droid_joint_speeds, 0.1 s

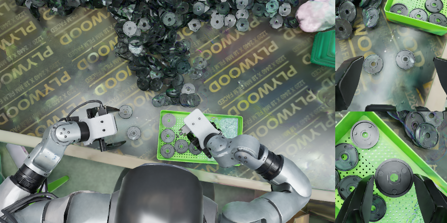R joints -38 -51 37 -38 91 67 -40, 194 -70 69, 34 34 -88, 71 -70 0, 42. L joints 17 73 10 -38 -33 25 -48, 172 140 104, 22 -67 -71, -95 -31 0, 81. Camera 147 18 878, 10 0 -99, 11 -99 2

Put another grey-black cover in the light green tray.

[0.01, 0.07, 0.07, -0.01, -0.07, -0.01, -0.06, 0.65, 0.03, 0.00, 0.05, 0.12, 0.03, -0.10, -0.10, 0.00]
